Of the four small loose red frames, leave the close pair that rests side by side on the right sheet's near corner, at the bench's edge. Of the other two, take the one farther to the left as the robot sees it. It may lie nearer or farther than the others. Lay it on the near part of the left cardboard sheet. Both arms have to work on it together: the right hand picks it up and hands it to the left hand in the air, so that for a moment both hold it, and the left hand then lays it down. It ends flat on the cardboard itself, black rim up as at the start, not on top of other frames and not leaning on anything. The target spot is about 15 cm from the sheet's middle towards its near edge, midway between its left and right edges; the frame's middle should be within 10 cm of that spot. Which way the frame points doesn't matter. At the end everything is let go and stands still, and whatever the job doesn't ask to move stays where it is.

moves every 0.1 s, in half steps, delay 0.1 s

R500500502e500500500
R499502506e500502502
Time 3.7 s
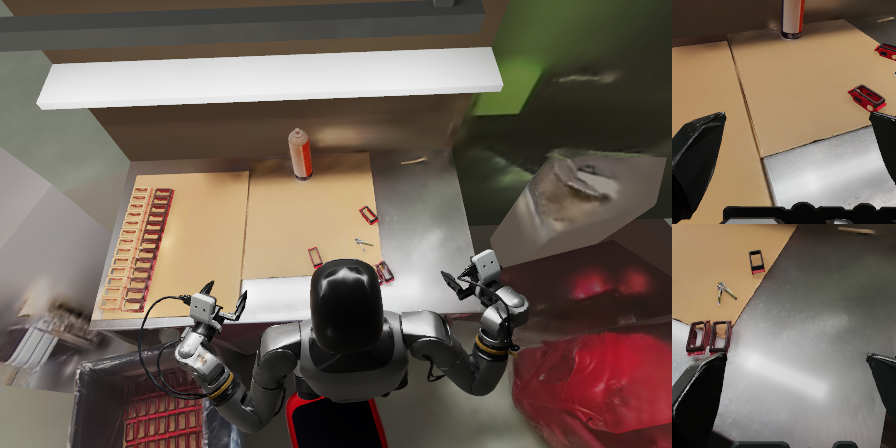C562 R569726338461556573590505544082e571725274 L433729327528527592596498472082e451732258

R496506512502500502500e497504504
R494510517503500505500e497508508
R491512525505500507500e495510509
R486514530505500509500e494512513
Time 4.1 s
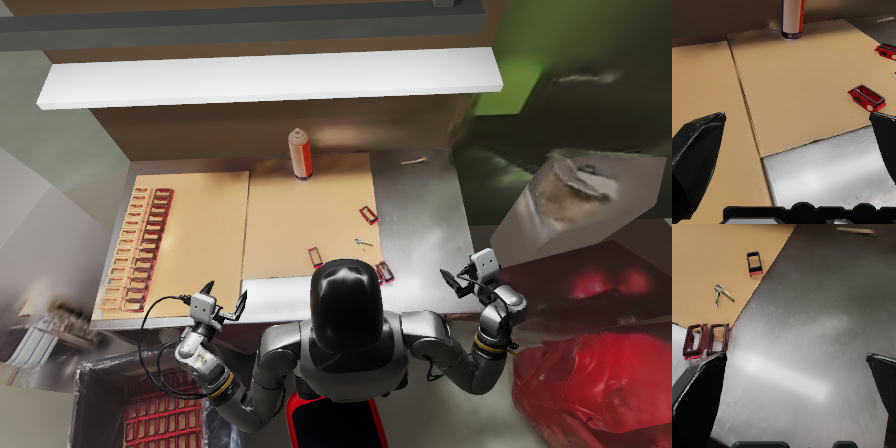C562 R569727340461554574590507543082e571726275 L433729327528527592596498472082e451732258

R481518536505500509500e494514515
R476520541505500511500e491516519
R471522547507500511500e491516521
R465524552506500513500e489518523
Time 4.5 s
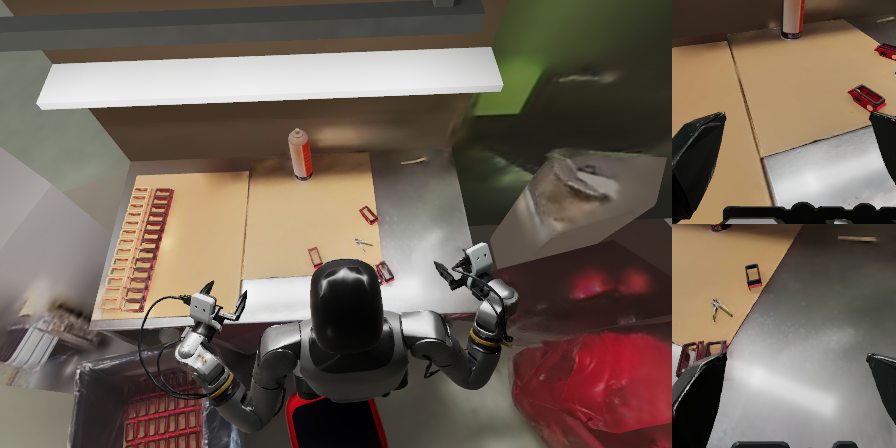C562 R566730346459550576590510542082e569728277 L433729327528527592596498472082e451732258

R458524555506500515500e487518524
R450524558506500515500e486518528
R443524559506500517500e484520530
R435524560506500517500e481520532
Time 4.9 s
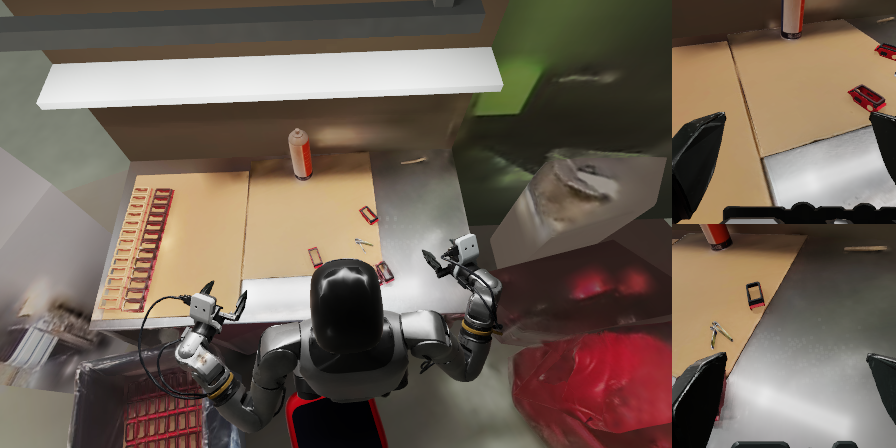C562 R559735357457543579590517540082e567732283 L433729327528527592596498472082e451732258

R427522561506500517500e479518533
R417522559503500519500e479518535
R409520556502500518500e477516537
R402518551500500518500e476514539
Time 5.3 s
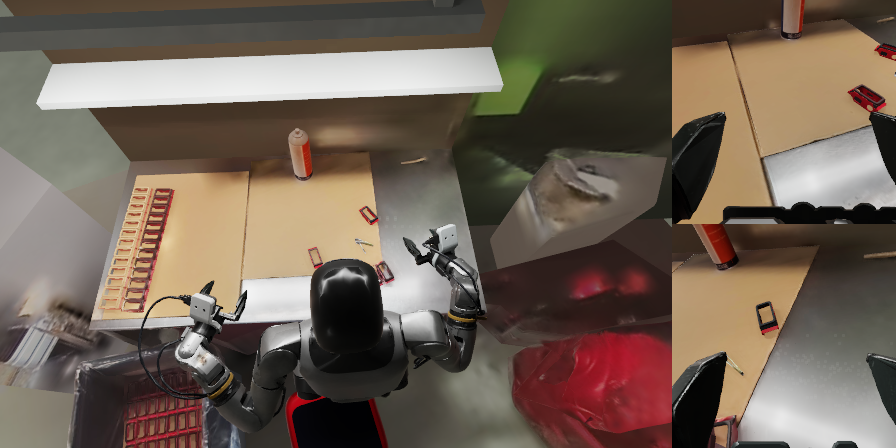C562 R549740366455539581589524538082e563734288 L433729327528527592596498472082e451732258

R397516546496500516500e474514541
R390514539494498515500e472512541
R385514531492498513500e470510540
R382516520492498511500e470508538
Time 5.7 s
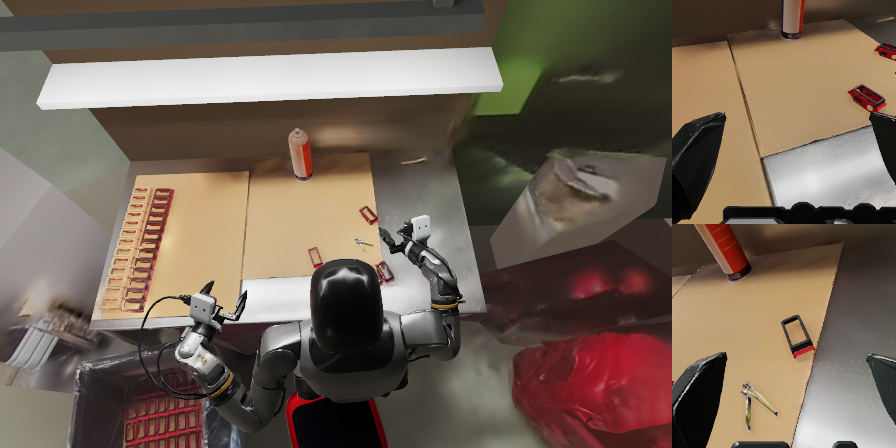C562 R531744375454538580588534535082e558737296 L433729327528527592596498472082e451732258

R381514512491496509500e469506538
R380514504489496505500e469504538
R382514494488494502500e468502540
R387514484486494498500e469500536
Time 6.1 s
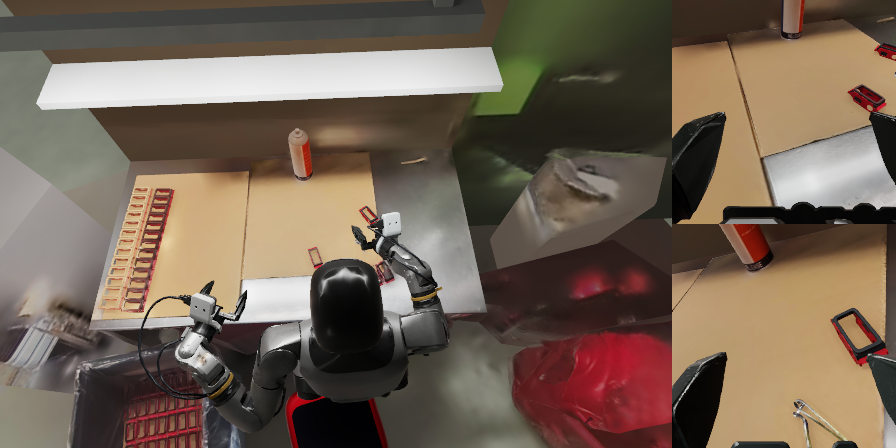C562 R515748377453542578587537532082e554738301 L433729327528527592596498472082e451732258

R392514477487494494500e467498536
R399514470487494490500e467496534
R406514463490494486500e469496532
R415514458490494484500e470494528
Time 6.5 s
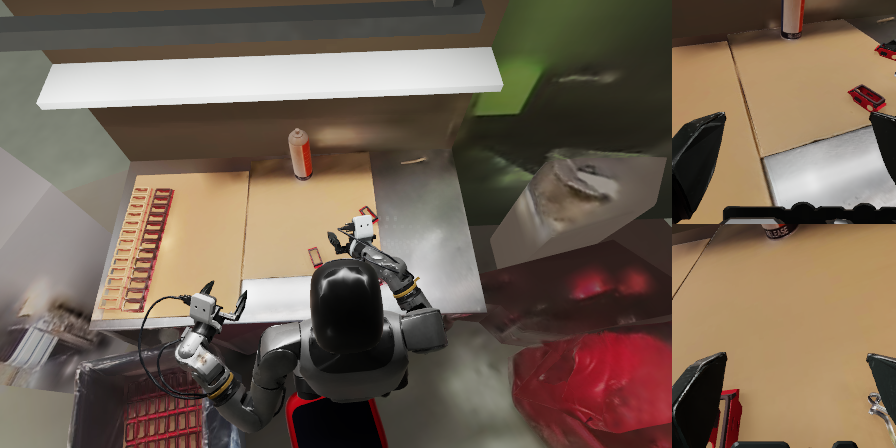C562 R499752374455552573589534530082e548738307 L433729327528527592596498472082e451732258

R425514455492492483500e470494526
R436514453493492481500e470492524
R446512454495494479500e473492522
R454510455497494479500e475490523
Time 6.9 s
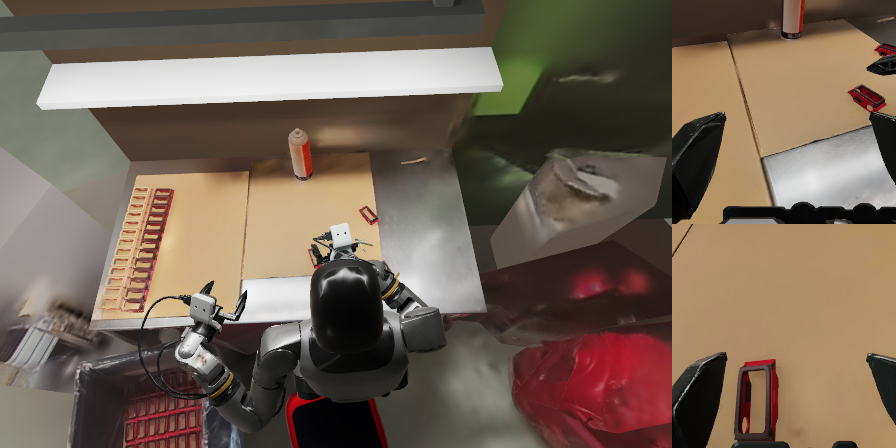C562 R488756367461561569592524530082e544737311 L433729327528527592596498472082e451732258

R461508458499494480500e475492519
R469506461501496480500e477492517
R474502466502496482500e478492515
R480502471502496482500e482492516
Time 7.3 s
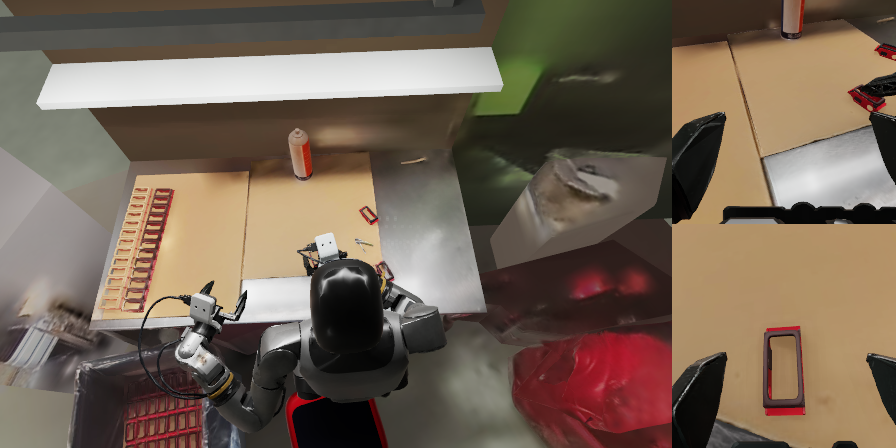C562 R484759360470567567594511531082e540735314 L433729327528527592596498472082e451732258

R483500475504496486500e484492512
R485496480504496488500e486494510
R488494484503496492500e489496507
R487490490e491496507
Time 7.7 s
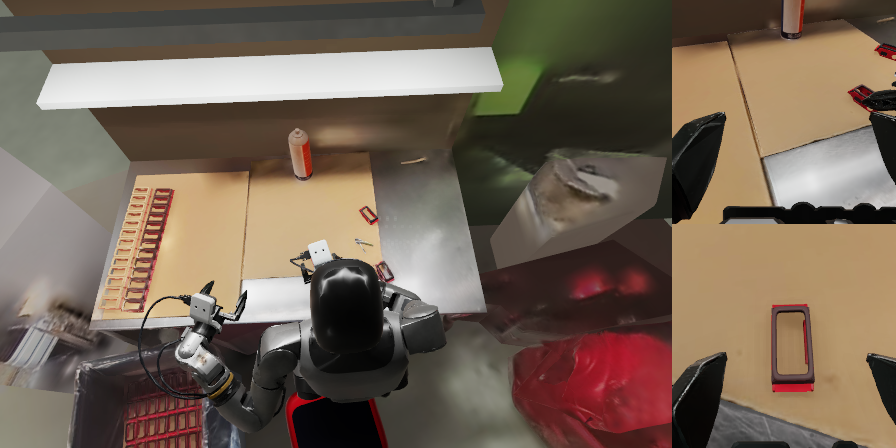C562 R483761357476570568595501532082e538734316 L433729327528527592596498472082e451732258

R489488494e493496505
R488488498
R488488498
R488486500
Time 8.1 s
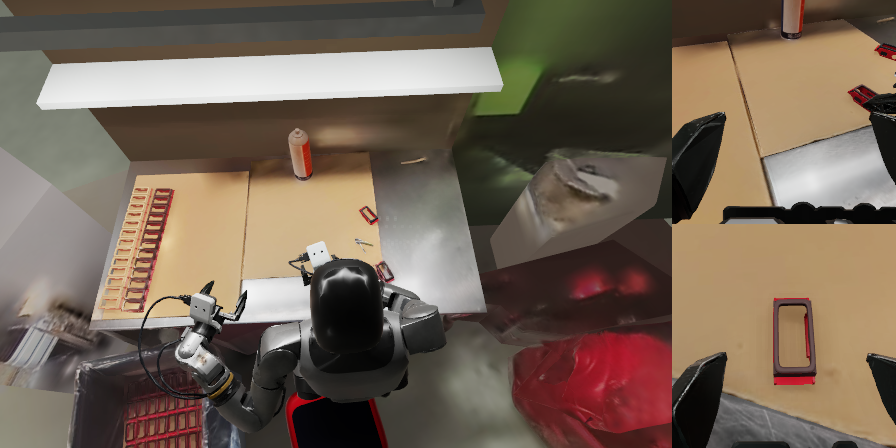C562 R483761356478570567595499532082e538734316 L433729327528527592596498472082e451732258

R488486500
R490490499
R492492499
R494494499
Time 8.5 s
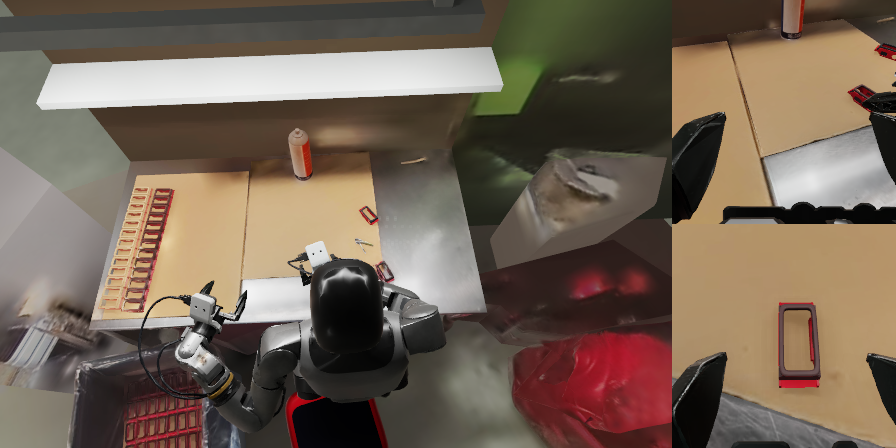C562 R482760356476569568594500533082e537734317 L433729327528527592596498472082e451732258

R498496500
hold
hold
hold
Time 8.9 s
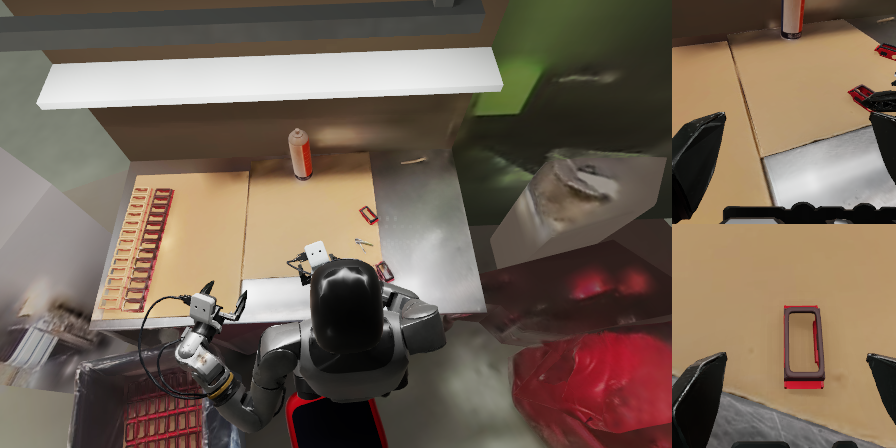C562 R481760356475569568594501534082e537734317 L433729327528527592596498472082e451732258

hold
R502508502500500500472
R503512505500500500472
R505516507500500498483
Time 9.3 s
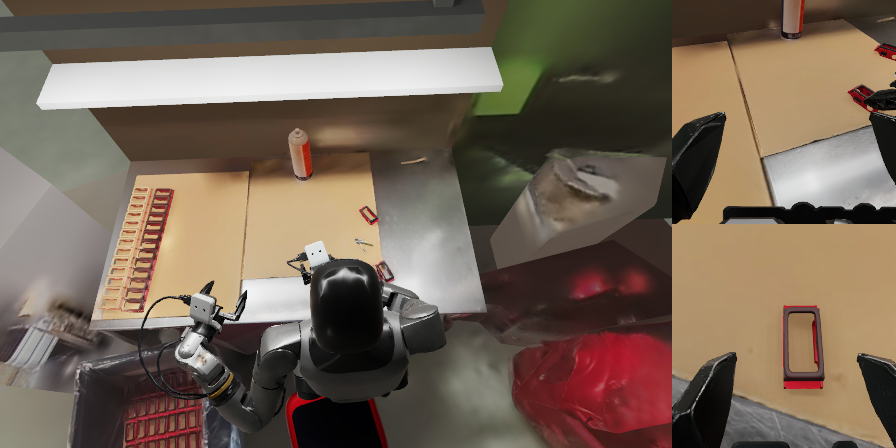C562 R481760356475569568594501534063e537734317 L433729327528527592596498472082e451732258

R507516507
R507516507
R507514507
R505512505
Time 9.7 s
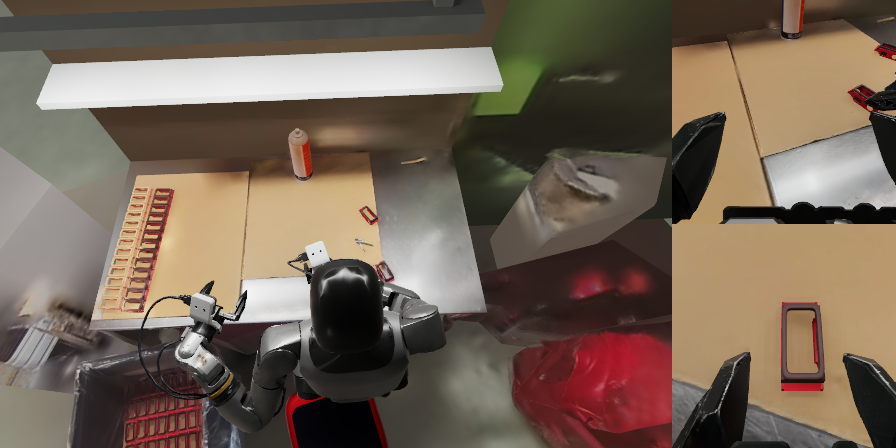C562 R482762357475569568594501534054e538734317 L433729327528527592596498472082e451732258

R503510505
R503512505
R504512503
R504512503
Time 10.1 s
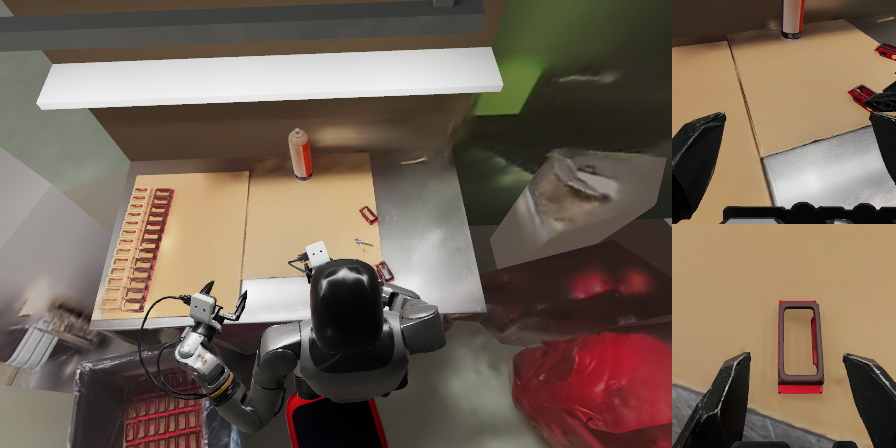C562 R482763357475569568594501534054e538734317 L433729327528527592596498472082e451732258

R503512505
R505514505
R505514505
R505512505
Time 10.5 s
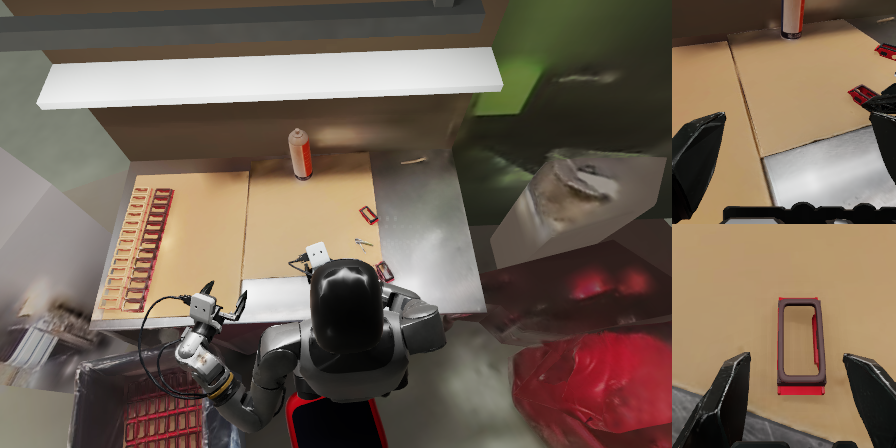C562 R482765357475569567594501534054e538734316 L433729327528527592596498472082e451732258

R503512505
R503512505
R504510503
R504506503502500500460
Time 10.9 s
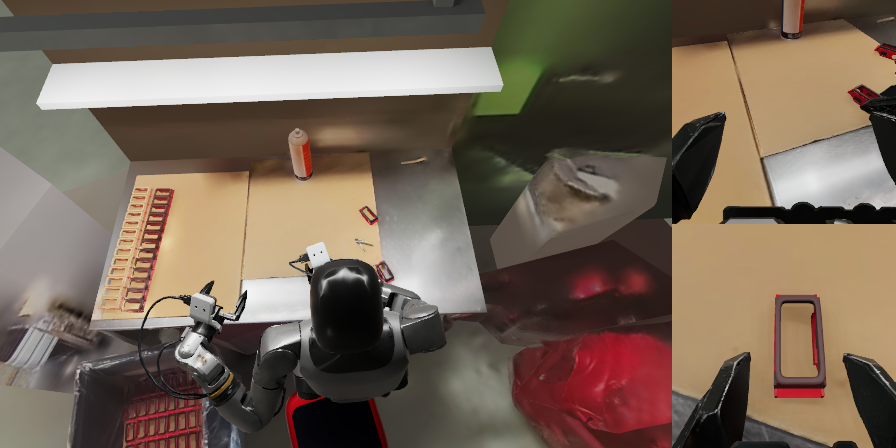C562 R482766358475569568594500534054e538734316 L433729327528527592596498472082e451732258

R504504501502500500460
R504504501500500500460
R502502500500500498473
R502502500500500498473
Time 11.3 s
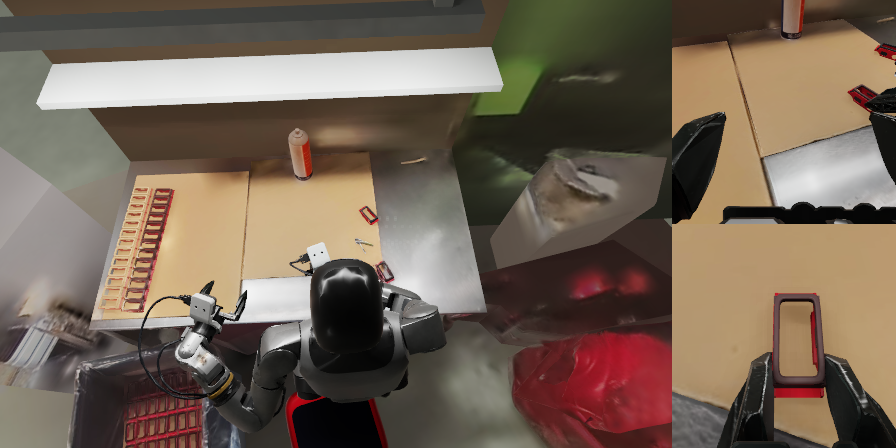C562 R482767358475569568594501534027e538734316 L433729327528527592596498472082e451732258

R502504500500500498473
hold
hold
hold
hold
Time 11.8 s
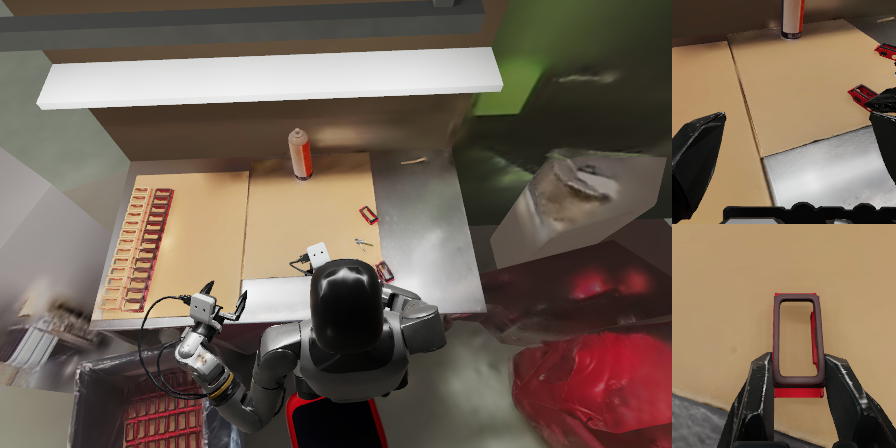C562 R482767358475569568594500534027e539734316 L433729327528527592596498472082e451732258

R500490500500494500490 L504502503500504502472
R498478498500490500490 L505504505498508502472
R494466497500486502490 L507506505497512504483
R492470499499490504490 L505504505497508504500
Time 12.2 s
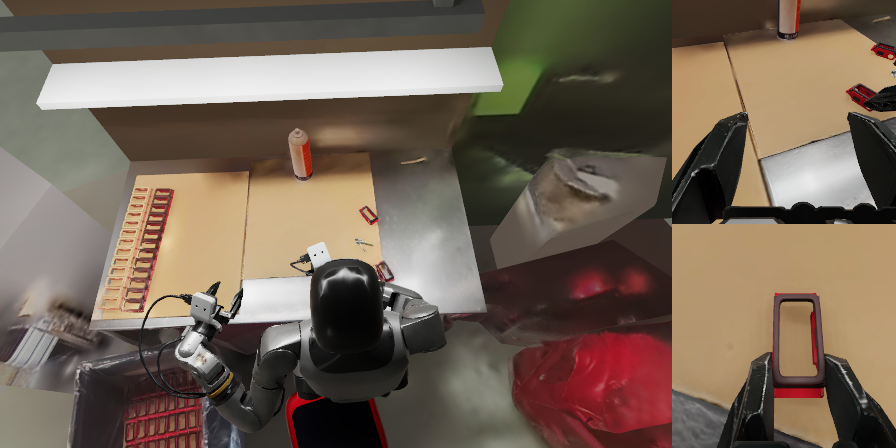C562 R482765358473569567592499538027e540734317 L434729328531527591595498468054e450732258

R492472499500480502490 L509506507495512505500
R490470497500468502490 L515508510493520505500
R487464494499456504490 L518510513493526507500
R481464489499454504490 L518514513493526507500e467478502
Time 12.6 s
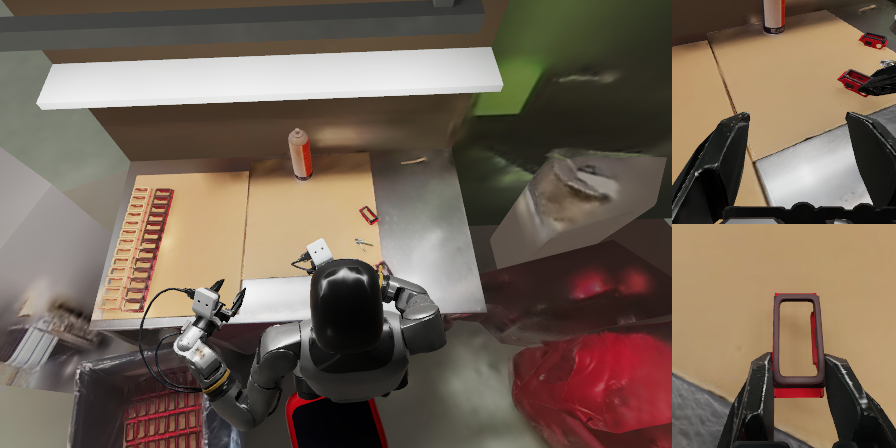C562 R482761358463569562585498552027e543731321 L436730329539531587591500459054e447730259

R480466487499452504490 L518514513493526509500e465474501
R480466487499452504490 L520514513493528507500
R480468487497454504490 L522510515495528505500
R478468487497454504490 L522510515493528505500
